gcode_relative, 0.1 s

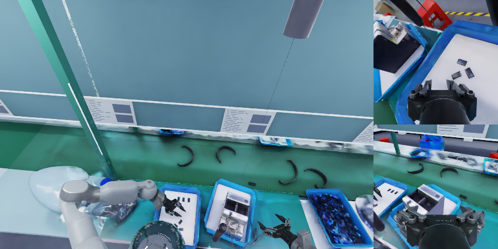R 297 -458 275, 75 32 -58, 39 -92 0, 102. L 360 -39 53, -10 -69 -72, -54 65 -54, 38. Camera -80 -56 1272, 70 3 -71, 7 -100 3

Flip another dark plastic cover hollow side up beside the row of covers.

T2 G91 G1 X-10.1 Y3.0 Z-4.3 A0.8 B11.1 C2.8 S39.1
